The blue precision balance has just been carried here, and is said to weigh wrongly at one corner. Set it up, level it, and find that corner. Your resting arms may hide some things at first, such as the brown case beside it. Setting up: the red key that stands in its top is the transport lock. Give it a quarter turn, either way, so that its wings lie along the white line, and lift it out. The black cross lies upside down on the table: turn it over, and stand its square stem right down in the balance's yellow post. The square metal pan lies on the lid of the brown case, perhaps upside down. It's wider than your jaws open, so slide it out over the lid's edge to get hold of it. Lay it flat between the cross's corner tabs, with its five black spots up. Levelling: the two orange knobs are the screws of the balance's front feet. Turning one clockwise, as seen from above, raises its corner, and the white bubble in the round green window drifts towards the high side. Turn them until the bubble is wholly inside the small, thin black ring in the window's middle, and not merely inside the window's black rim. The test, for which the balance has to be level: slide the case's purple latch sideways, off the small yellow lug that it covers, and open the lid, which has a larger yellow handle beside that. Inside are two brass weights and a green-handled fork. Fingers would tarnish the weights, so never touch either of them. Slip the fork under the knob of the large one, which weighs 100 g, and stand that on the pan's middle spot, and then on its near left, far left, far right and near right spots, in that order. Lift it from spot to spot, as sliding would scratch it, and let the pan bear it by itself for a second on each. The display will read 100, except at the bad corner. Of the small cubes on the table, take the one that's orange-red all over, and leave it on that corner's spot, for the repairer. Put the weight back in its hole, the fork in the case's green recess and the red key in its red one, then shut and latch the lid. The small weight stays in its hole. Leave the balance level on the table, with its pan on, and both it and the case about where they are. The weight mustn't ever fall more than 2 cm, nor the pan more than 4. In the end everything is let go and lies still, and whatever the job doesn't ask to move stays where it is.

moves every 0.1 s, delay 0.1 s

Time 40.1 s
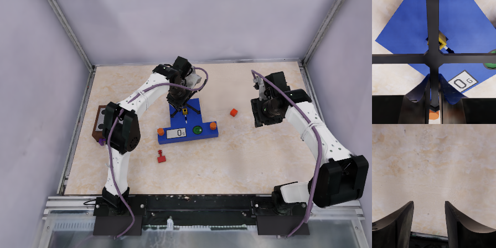C561 R565707365494590542598498520040 L486719391522594526578499437010

L498500492496500501492
L498500494497500500492
L499500496
L500501497
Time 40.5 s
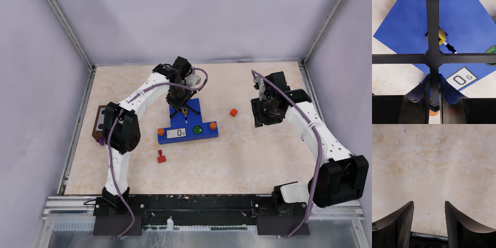C561 R565707365494590542598498520040 L485719390521595524578499437010

L501501498
hold
hold
hold
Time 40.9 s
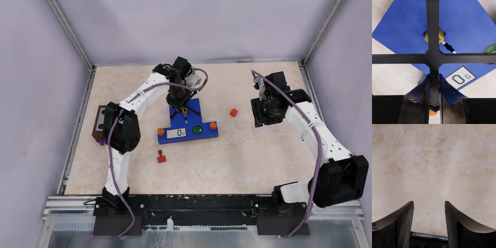C561 R565707365494590542598498520040 L486719390521595523577498437010

hold
L499503500
L499505500500500501492
L499506500
L500507500
L500510501
L500511502
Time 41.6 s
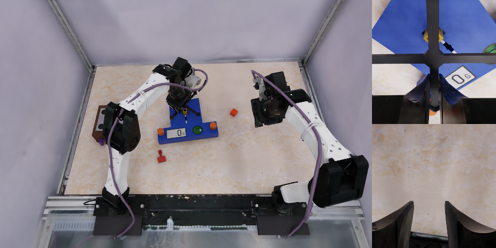C561 R565707365494590542598498520040 L485720389521595522578497437010

L501511503
L502511504
L502512505
L503512505
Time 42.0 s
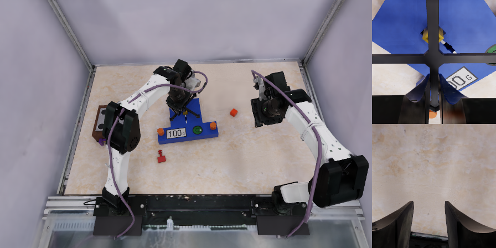C561 R565707365494590542598498520040 L485722388520596521578497437010

L500500500500500500492
hold
L500499500
hold
L501493503502500499492
L502486505504500498492
L502486505504500498492
L502487505504500498492
L502487505504500498492
L502488505504500498492
L502488504504500498492
L502488504504500498492
L502488504504500498492
L502488504504500498492
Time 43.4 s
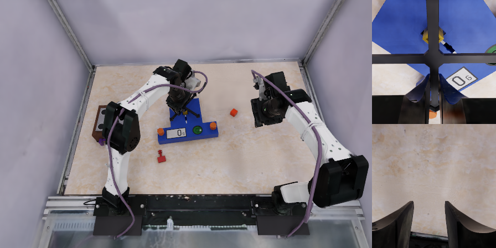C561 R565707365494590542598498520040 L485722388521595521578497437010

L502489504503500498492
L501490504503500499492
L501493504
L500497501
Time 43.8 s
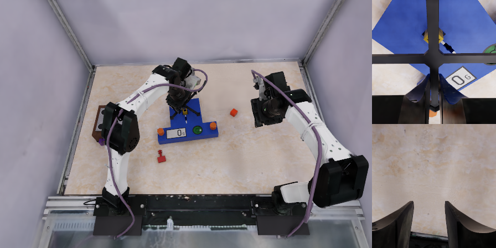C561 R565707365494590542598498520040 L486719389522595524578498437010

hold
L499502500
L499503500
L499503500
L499502500
L499502500
L499502500
L499502500
L499502500
L499502500
L499502500
L499502500
L500502500
L500505500
L500508499
L500508499
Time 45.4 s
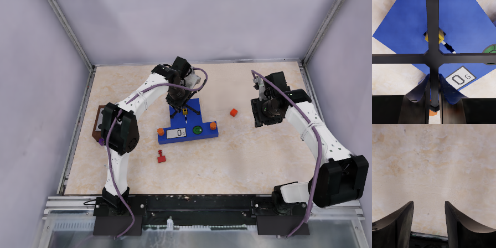C561 R565707365494591542598498520040 L486718390522594525578498437010

L500510499
L500511499
L500514499
L500517498
L500518498
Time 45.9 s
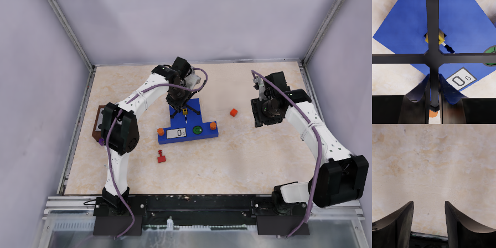C561 R565707365494591542598498520040 L486719390522594525578498437010

L500519498
L501518499
L501518499
L501519499
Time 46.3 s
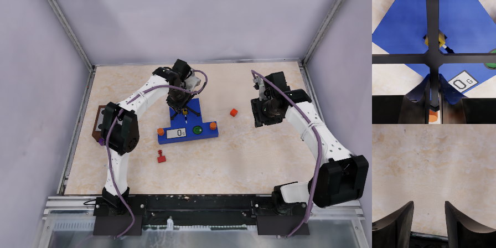C561 R565707365494591542598498520040 L486722390522594525578498437010

L501520498
L501517499
L501517500
L501518500
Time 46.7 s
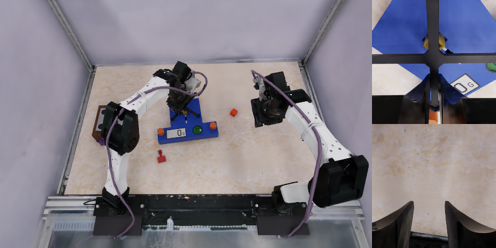C561 R565707365494591542598498520040 L486724390522594525578498437010

L501521500
L501522500
L501522500
L502522500
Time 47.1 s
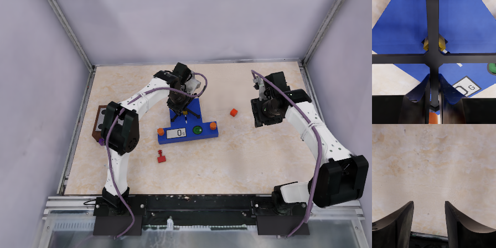C561 R565707365494591542598498520040 L486726390523594525578498437010

L501521499
L501519499
L501518499
L501516499
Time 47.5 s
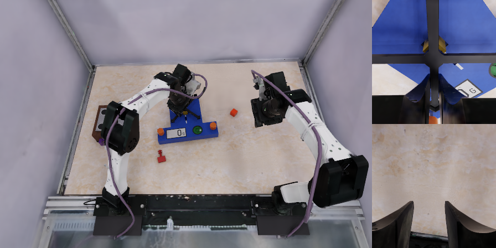C561 R565707365494591542598498520040 L486727390523594525578498437010

L501516499
L501516499
L501515499
L501512499
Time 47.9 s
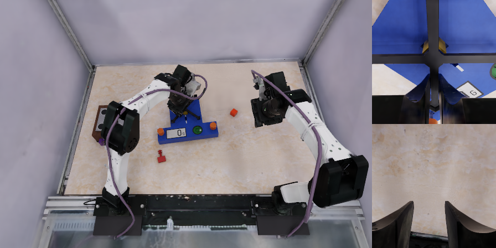C561 R565707365494591542598498520040 L486729390523594525577498437010

L500507499
L500502499
L500502499
L500500500
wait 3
L500500500500500500538
L500500500500500500538
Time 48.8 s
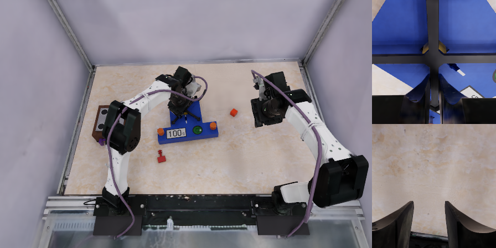C561 R565707365494591542598498520040 L486731390522594525577498437011

L500500500500500500533
L500497499
L500496500
L500496500
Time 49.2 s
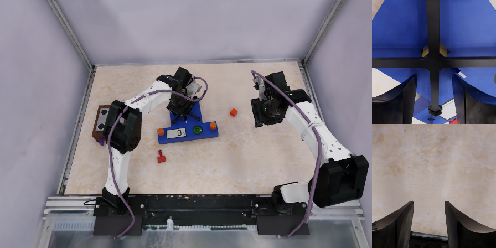C561 R565707365494591542598498520040 L486732390522595524577498437047

L500496500
L500492500
L500489500
L498473500
L497456500
L477446500499494497500
L457445498497489496500
L442458491494487496500
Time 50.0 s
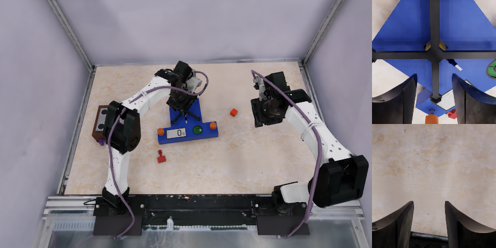C561 R565707365494591542598498520040 L486724391523594526578498438047

L438464491494487495500
L445470490495489494500
L466480485495494495500
L468487484494496495500
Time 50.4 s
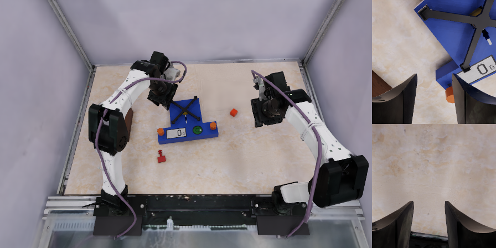C561 R565707365494591542598498520040 L467715393521594527587495451047

L466490485494496495500
L457490485494495495500
L462488487496495495500
L462488488497495495500
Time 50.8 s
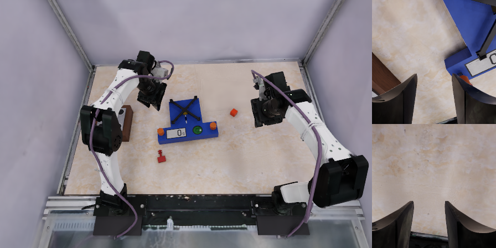C561 R565707365494591542598498520040 L457714392521595524591490459047

L465489487497496495500
L461491486497496495500
L468492487497497495500
L465492487497496495500
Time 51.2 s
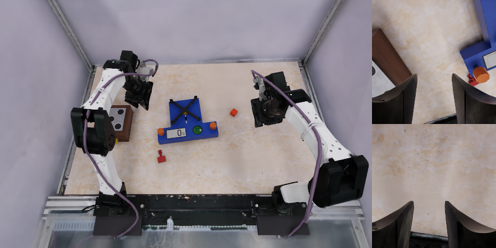C561 R565707365494591542598498520040 L445714392521595523593488466047

L465493487497497495500
L460494487496496494500
L468494487497497495500
L467496488497496495500
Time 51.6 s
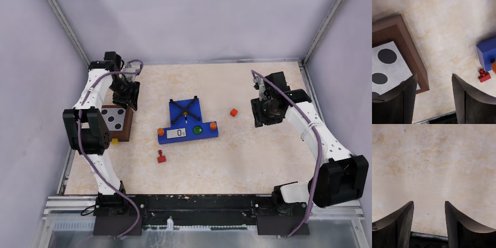C561 R565707365494591542598498520040 L432714392521595523595485474047

L469498489497496495500
L464500490496496494500
L470500491496496494500
L468503492496496494500
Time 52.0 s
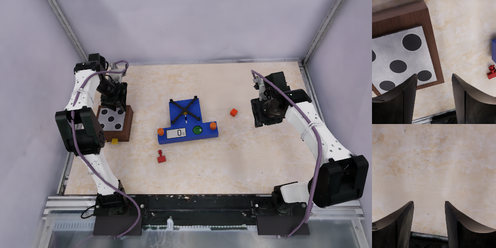C561 R565707365494591542598498520040 L421714390520595523597484482047

L469506494495496494500
L467508494495496493500
L471506495496496494500
L474506494496496494500
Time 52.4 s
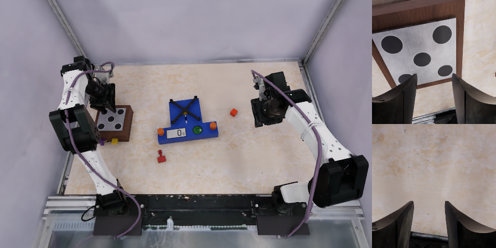C561 R565707365494591542598498520040 L409716390520596521598481490047

L481503494497498494500
L484502496498498494500
L486502496498498494500
L488502494497499495500
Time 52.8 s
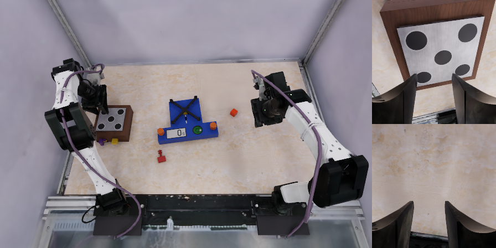C561 R565707365494591542598498520040 L401718390520596521598480495047

L491501495498499495500
L494500495498500495500
L494500495498500495500
L494500496498500495500
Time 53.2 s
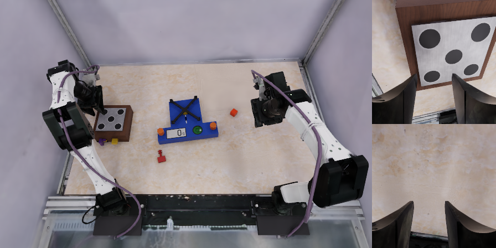C561 R565707365494591542598498520040 L397719390520596520598480498047

L494501496498499495500
L497501495498500494500
L499500495498500495500
L501499495499501495500
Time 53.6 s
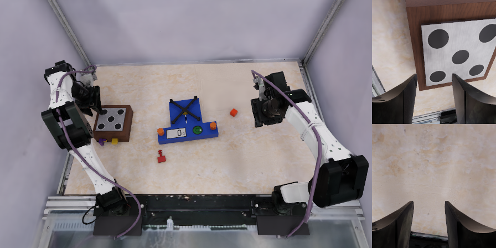C561 R565707365494591542598498520040 L395720390520596520598479500047

L503498496499501495500
L503498496499501495500
L503498496499501495500
L503498496499501496500
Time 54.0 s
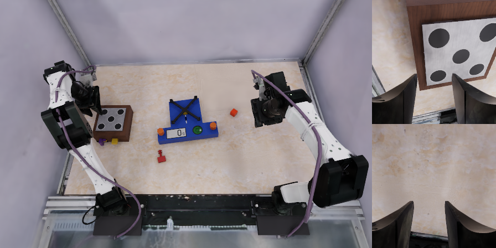C561 R565707365494591542598498520040 L395719390521596519598478500047

L502499496499501497500
L502500498
hold
hold
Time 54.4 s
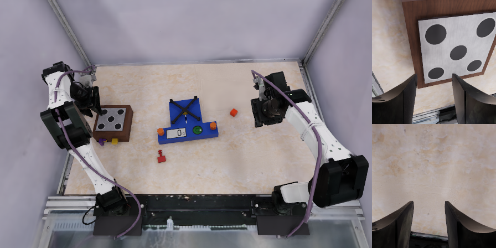C561 R565707365494591542598498520040 L395719388525595518597475499047

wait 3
L500505500
L500511500
L501516500
L501521500
L501522501502500500500
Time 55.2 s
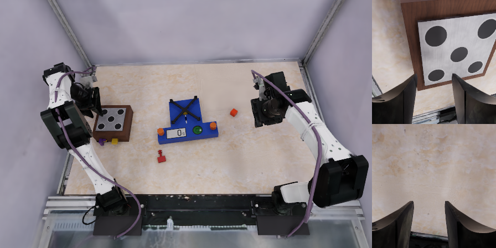C561 R565707365494591542598498520040 L395721388525595517597474499047

L501522502
L500516503
L500509504503500501500
L506502505503500502500
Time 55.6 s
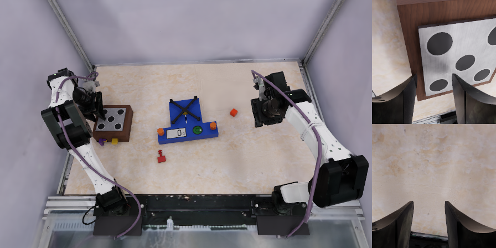C561 R565707365494591542598498520040 L396727387526595516596474499047

L514501503
L521501501
L526499500
L530500500
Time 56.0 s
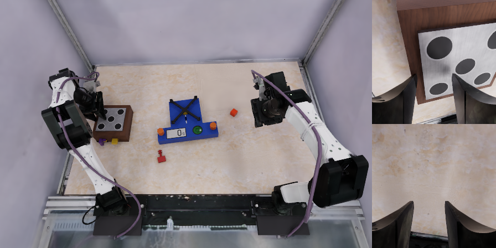C561 R565707365494591542598498520040 L397728388525595518597475499047

L531499500
L530499500
L530499499
L530499499
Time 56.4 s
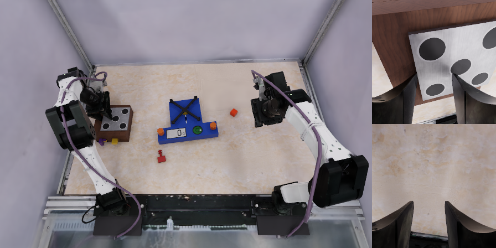C561 R565707365494591542598498520040 L404728388524595517597476497047

L530499499
L523499499
L517499499502498499500
L508496500502498499500
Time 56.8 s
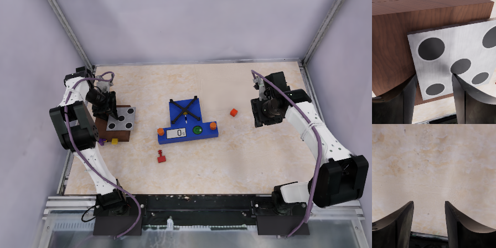C561 R565707365494591542598498520040 L410728388524596517597476497047

L503493499
L505476499502498500500
L507460499502499501500
L521453499504500509500
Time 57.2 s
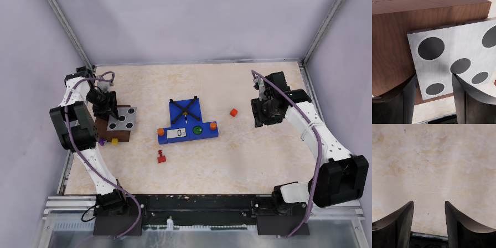C561 R565707365494591542598498520040 L411727388524595517597476498047

L532452498506501517500
L541464491506501523500
L539475488506500527500
L527490487506496529500
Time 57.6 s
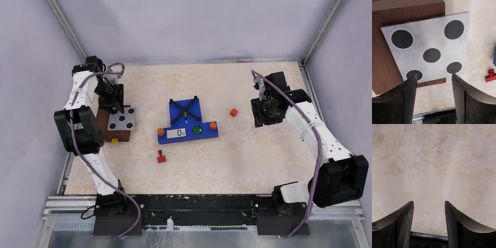C561 R565707365494591542598498520040 L422715388515597521599487491047

L516500492508494531500
L510505497510493532500
L507505499513493533500
L506502502515493532500
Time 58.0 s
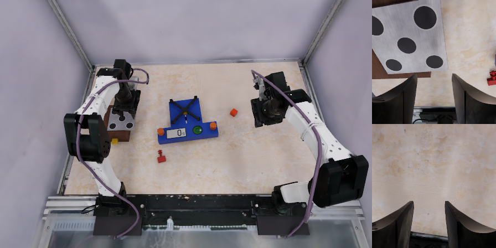C561 R565707365494591542598498520040 L432717383492597521599511487047

L502500503516493531500
L496495506516493524500
L493495506515493523500
L492496505514494522500
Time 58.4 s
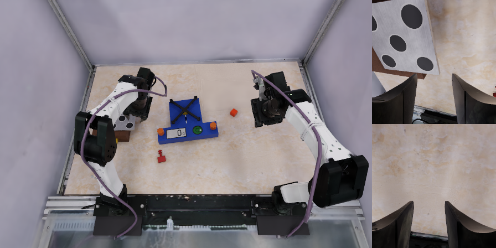C561 R565707365494591542598498520040 L437720381470591527593534487047

L493498504513495522500
L495499503511496518500
L495501503510496517500
L493503503510496518500
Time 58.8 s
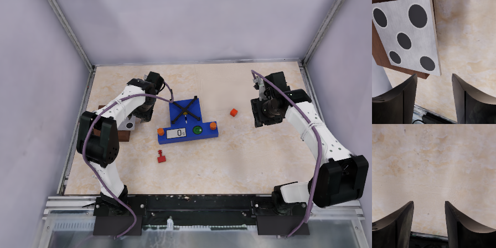C561 R565707365494591542598498520040 L438720381458584533588547491047

L494506501509496519500
L496506500509497519500
L495503502508497515500
L492499503508497512500
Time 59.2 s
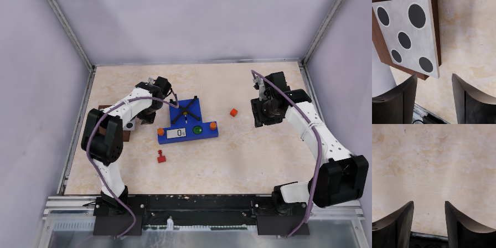C561 R565707365494591542598498520040 L439722381449578535582557492047

L491497504508496509500
L492496503507497508500
L492497503507497507500
L492498503506498507500
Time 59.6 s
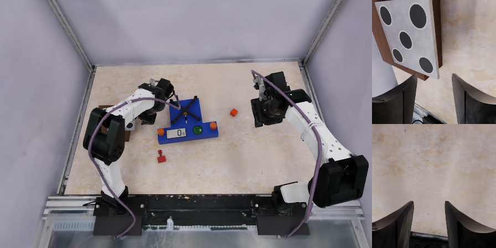C561 R565707365494591542598498520040 L438722381446576536580560494047

L493498502505498506500
L495497502504499505500
L497497502503499504500
L499498501502500502500
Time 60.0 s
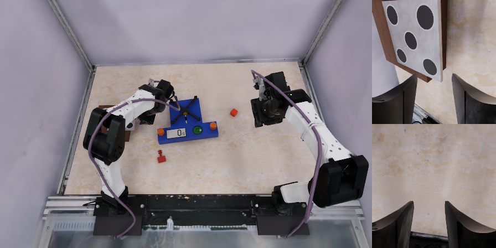C561 R565707365494591542598498520040 L437722381442572538577564498047

L499499500
hold
hold
hold
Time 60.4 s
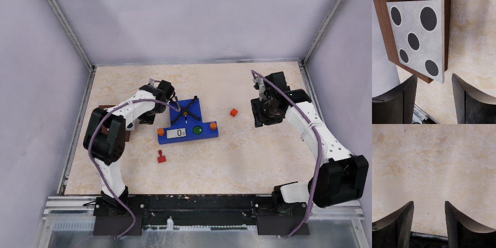C561 R565707365494591542598498520040 L437722382440570539576565500047

hold
L497503504500498499513
L494506509500495499513
L490511512500496499510
L488514513500496499500
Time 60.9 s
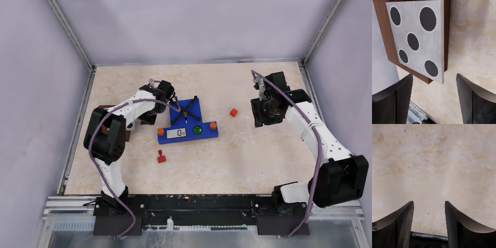C561 R565707365494591542598498520040 L436723382440570538576565500059

L490509512501498498500
L492508511
L493509508
L493511506
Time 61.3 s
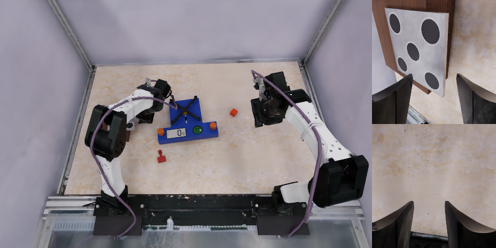C561 R565707365494591542598498520040 L433726385439570537576565503059

L494510504
L494510505
L495510505
L494511504
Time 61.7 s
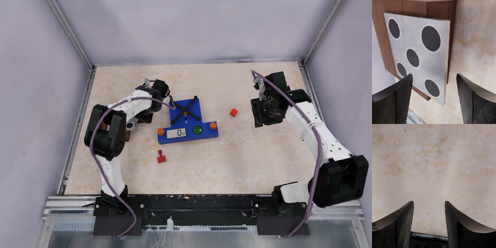C561 R565707365494591542598498520040 L431728386439570538576565503059

L493512504
L495510503
L497508502
L499506502
